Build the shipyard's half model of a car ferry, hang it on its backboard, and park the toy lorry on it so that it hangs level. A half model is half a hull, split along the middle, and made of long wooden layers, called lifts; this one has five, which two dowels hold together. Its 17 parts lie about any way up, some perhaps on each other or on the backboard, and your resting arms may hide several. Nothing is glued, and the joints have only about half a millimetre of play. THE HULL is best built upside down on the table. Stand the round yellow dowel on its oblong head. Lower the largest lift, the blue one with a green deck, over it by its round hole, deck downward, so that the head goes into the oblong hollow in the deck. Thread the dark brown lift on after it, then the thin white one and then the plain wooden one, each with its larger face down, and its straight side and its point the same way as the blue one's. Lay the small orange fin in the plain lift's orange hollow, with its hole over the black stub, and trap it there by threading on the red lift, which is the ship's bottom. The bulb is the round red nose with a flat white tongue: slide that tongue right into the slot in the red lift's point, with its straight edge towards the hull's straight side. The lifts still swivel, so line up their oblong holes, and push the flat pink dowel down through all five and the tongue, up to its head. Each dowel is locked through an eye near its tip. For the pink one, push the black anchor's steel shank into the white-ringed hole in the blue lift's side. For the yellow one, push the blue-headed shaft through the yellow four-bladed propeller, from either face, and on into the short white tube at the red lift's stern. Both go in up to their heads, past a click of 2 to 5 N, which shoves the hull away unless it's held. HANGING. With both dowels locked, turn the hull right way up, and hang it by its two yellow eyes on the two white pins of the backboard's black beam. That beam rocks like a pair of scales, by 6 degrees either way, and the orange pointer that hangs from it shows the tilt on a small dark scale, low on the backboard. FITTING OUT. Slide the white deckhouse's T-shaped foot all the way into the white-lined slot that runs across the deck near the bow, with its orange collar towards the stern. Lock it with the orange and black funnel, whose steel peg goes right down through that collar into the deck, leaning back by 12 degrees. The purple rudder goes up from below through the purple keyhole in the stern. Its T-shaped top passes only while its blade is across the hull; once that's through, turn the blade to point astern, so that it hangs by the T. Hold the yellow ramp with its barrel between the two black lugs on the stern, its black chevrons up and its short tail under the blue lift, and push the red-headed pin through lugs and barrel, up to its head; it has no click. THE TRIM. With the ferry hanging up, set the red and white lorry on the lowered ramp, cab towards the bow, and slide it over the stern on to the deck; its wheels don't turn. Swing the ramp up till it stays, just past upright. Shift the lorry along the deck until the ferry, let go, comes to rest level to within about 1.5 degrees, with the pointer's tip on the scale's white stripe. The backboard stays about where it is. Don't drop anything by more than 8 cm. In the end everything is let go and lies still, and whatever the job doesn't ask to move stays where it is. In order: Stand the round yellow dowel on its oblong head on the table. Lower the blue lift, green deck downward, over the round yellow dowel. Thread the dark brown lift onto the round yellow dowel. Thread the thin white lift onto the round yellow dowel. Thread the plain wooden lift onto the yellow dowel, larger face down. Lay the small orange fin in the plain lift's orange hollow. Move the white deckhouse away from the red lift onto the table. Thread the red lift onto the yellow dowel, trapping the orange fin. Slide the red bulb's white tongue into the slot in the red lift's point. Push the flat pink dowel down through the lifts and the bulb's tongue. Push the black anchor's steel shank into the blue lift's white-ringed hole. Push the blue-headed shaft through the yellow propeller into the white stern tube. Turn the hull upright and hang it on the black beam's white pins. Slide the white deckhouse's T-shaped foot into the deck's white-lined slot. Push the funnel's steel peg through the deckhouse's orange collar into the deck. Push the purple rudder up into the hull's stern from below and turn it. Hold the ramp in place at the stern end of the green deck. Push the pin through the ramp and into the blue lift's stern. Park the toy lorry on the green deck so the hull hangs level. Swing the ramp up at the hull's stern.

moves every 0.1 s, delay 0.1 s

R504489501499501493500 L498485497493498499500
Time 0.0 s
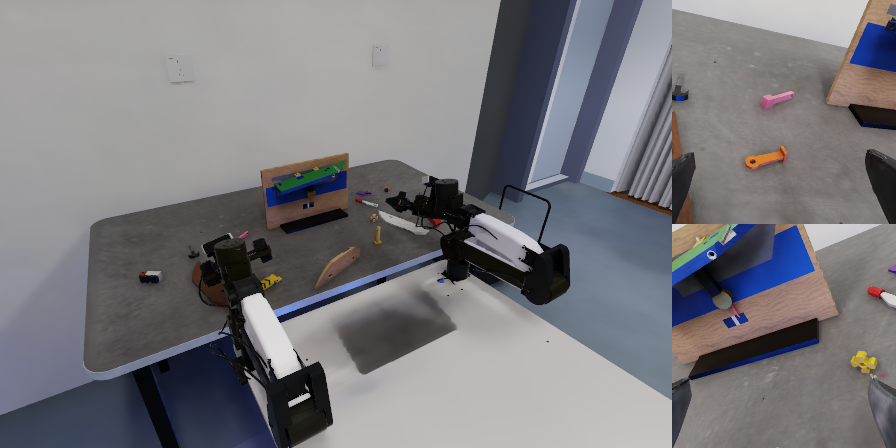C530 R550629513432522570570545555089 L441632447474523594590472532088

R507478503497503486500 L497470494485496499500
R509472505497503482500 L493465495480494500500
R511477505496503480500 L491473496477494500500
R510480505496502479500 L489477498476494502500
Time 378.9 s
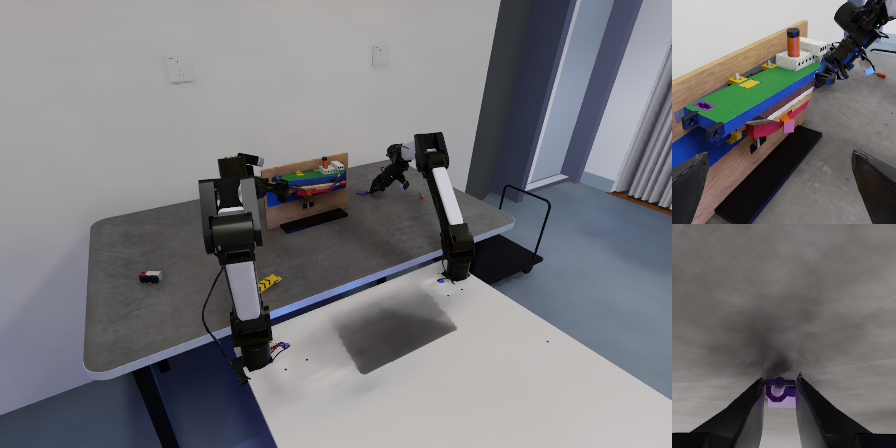C530 R540663602445579527455500411015 L466607493539526589591505459055

R498468487501497502490 L510522510498493512466
R492460481502495504490 L510519507499493513479
R489454477502494505490 L512522506499494514492
R489465485502495505490 L506514504500495510500
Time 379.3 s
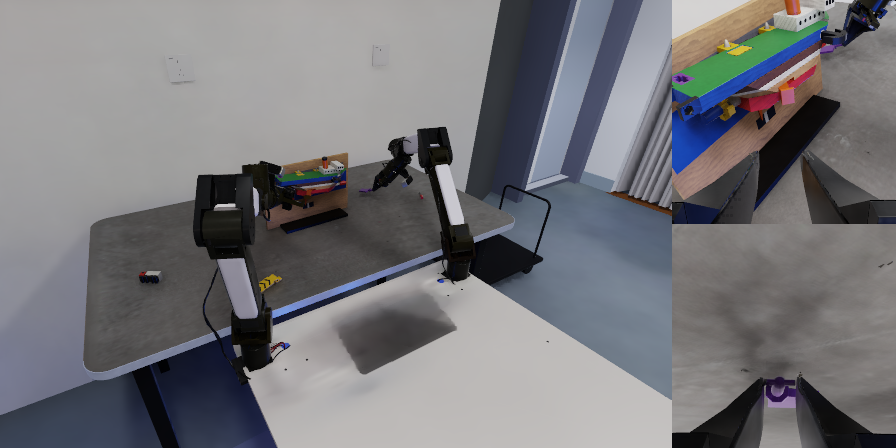C530 R541654596447581525455499411015 L472615496527534590592518465022

R488469481501494505490 L505512502500496510500
R489467475500494505490 L508513501500495511500
R488460471501493505490 L512518500499495513500
R488467481502494506490 L506512501499496509500
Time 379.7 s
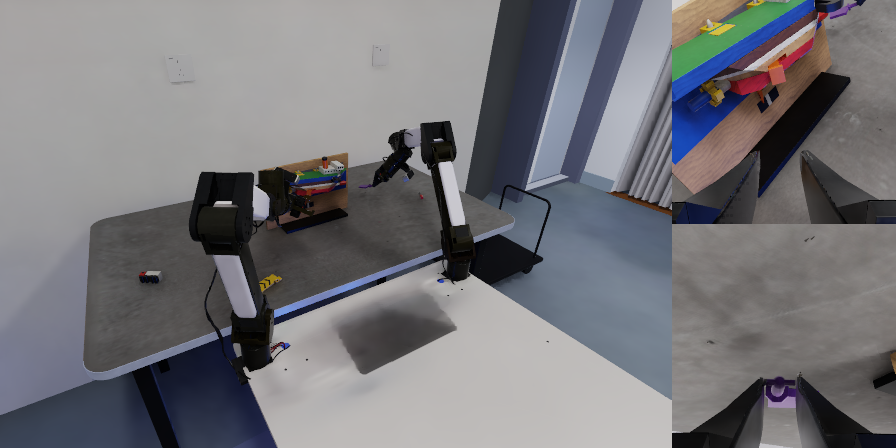C530 R540646588447582522458497409015 L476621496518539590590530469022

R489470479501495505490 L505510499500496510500
R490469472501494505490 L507511497500496512500
R490462467501494505490 L510515496499496514500
R490470479502495505490 L504509498500496509500
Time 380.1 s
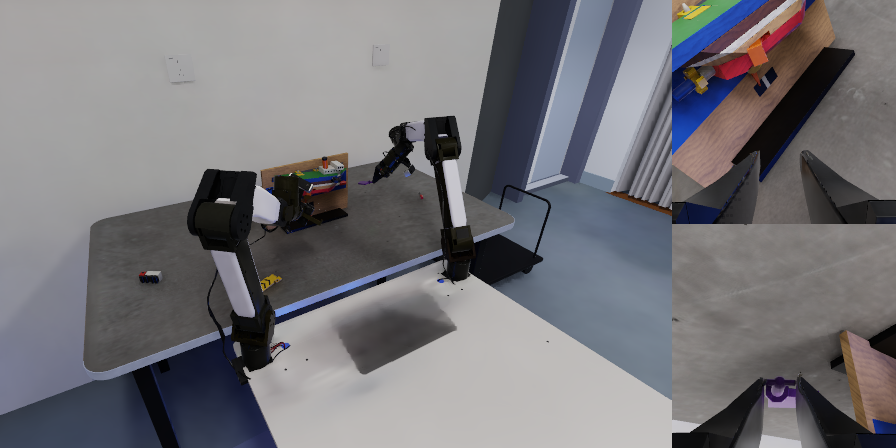C530 R539639579446582519461496408015 L479626495509542590586542471022

R491474477501495505490 L504507496501496509500
R492473471501494505490 L507508494501496512500
R492466465501494505490 L509511492500496514500
R492472477502495506490 L504507495500497509500
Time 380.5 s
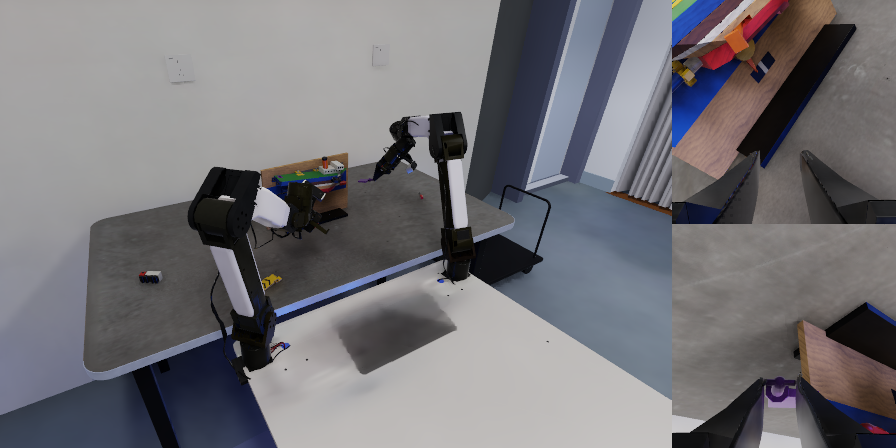C530 R539633569446583516464495407015 L483630493500543590580554474022

R490477475501494506490 L503505494501497509500
R488477468500493505490 L505505492501497512500
R486472462500492505490 L507507489501496514500
R489477474501494506490 L503504493501497509500
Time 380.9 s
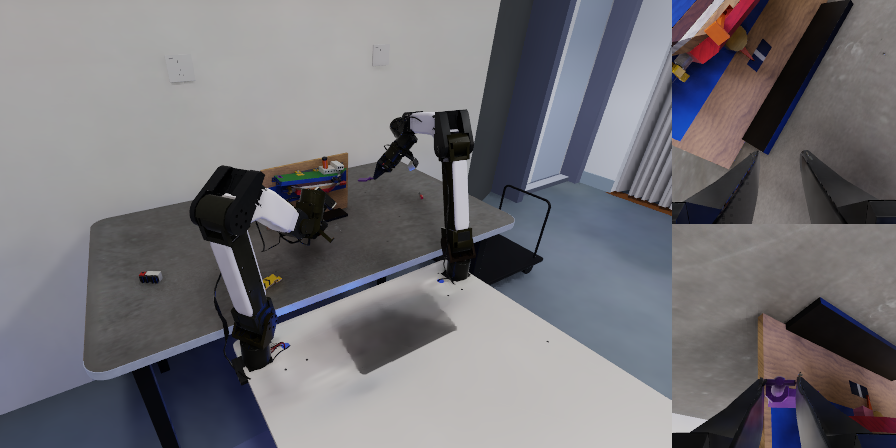C530 R537628559446583512469494405015 L485633490492542590572565476022

R486483474500494505490 L502503492502497509500
R482484468499492505490 L504503489502496511500
R478481462499490505490 L506504486501496514500
R485484474500493505490 L501501491501497509500
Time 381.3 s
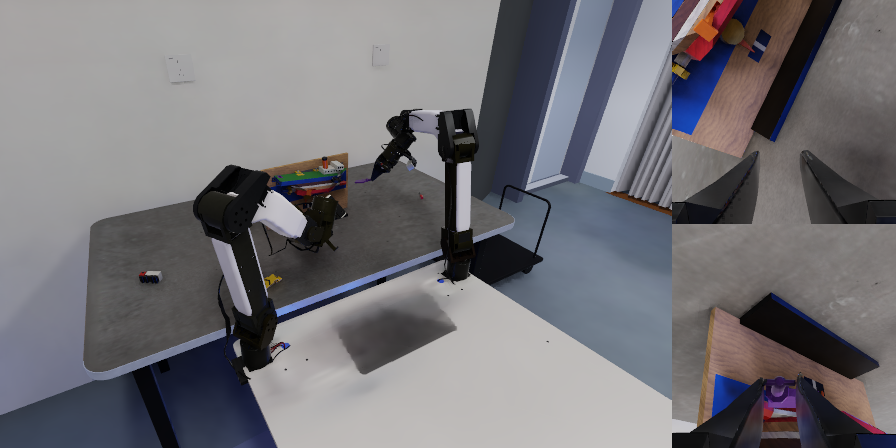C530 R533626548446584506476491403015 L488635486483540590563575479022

R481488475499492505490 L500500491502497509500
R476490471498491505490 L502500487503496511500
R471490465498489505490 L504501484503496514500
R480489476499493505490 L501500489502497510500
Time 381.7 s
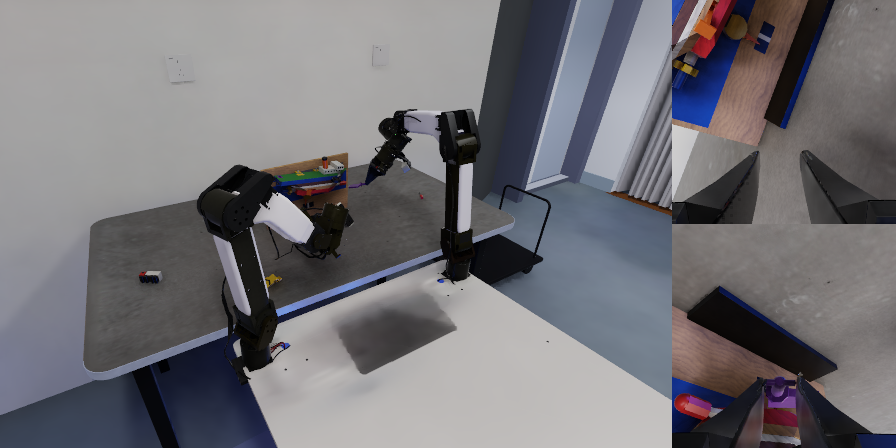C530 R527626538446584498486488402015 L489635481476535591552584482022

R479491479498493504490 L500498489502497509500
R474494475497491504490 L502498485503496511500
R468496469497489504490 L503498482503496513500
R477494479498493504490 L500498488502497509500
